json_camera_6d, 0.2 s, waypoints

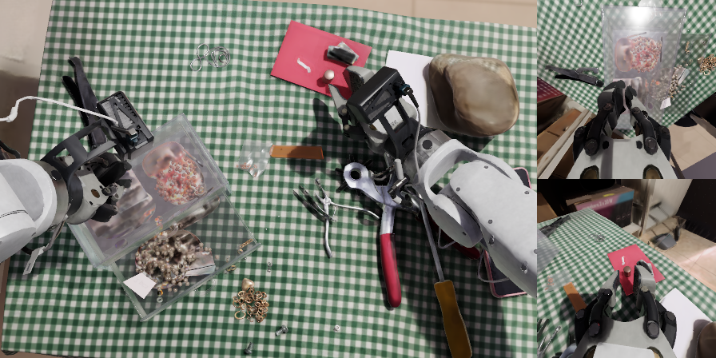R 100 -133 932, -65 -65 38, 73 -67 10, 23. L -190 3 848, 34 -10 93, 59 79 -13, 0. Camera 941, 0 -17 -99
{"right": {"position": [0.100, -0.133, 0.932], "rotation": [-0.189, -0.348, -0.918, 0.732, -0.673, 0.104], "gripper": 0.023}, "left": {"position": [-0.190, 0.003, 0.848], "rotation": [0.728, -0.599, -0.334, 0.594, 0.794, -0.130], "gripper": 0.000}}

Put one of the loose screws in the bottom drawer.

{"right": {"position": [0.101, -0.114, 0.900], "rotation": [-0.256, -0.335, -0.907, 0.683, -0.726, 0.076], "gripper": 0.024}, "left": {"position": [-0.191, 0.006, 0.850], "rotation": [0.731, -0.600, -0.324, 0.593, 0.794, -0.134], "gripper": 0.000}}
